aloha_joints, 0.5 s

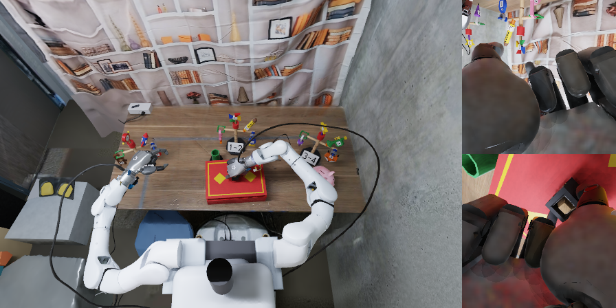R joints -4 -44 -56 -93 -62 67 10, 450 -29 123, 25 3 -97, 1 -100 -2, 35, tips -39 -142 234, -38 -187 234, -9 -140 134, 11 -142 126, 27 -153 114. L joints 88 56 -29 -101 -6 -41 -14, 449 299 329, 26 -77 -58, 92 2 39, 39, tips -42 145 229, -42 194 229, -13 148 138, 9 151 137, 24 157 120. Camera -110 -33 1416, 47 2 -88, 0 -100 -2
[1.535, 0.974, -0.514, -1.759, -0.097, -0.721, -0.237, 0.42, -0.042, 0.145, 0.229, -0.042, 0.194, 0.229, -0.013, 0.148, 0.138, 0.009, 0.151, 0.137, 0.024, 0.157, 0.120, -0.076, -0.768, -0.978, -1.617, -1.089, 1.166, 0.168, 0.37, -0.039, -0.142, 0.234, -0.038, -0.187, 0.234, -0.009, -0.140, 0.134, 0.011, -0.142, 0.126, 0.027, -0.153, 0.114]

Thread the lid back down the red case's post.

[1.535, 0.974, -0.514, -1.759, -0.097, -0.721, -0.237, 0.41, -0.042, 0.145, 0.229, -0.042, 0.195, 0.229, -0.013, 0.148, 0.138, 0.009, 0.151, 0.137, 0.024, 0.157, 0.120, -0.067, -0.774, -1.036, -1.607, -1.157, 1.127, 0.091, 0.00, -0.039, -0.142, 0.234, -0.038, -0.188, 0.234, -0.009, -0.140, 0.134, 0.011, -0.142, 0.126, 0.027, -0.153, 0.114]
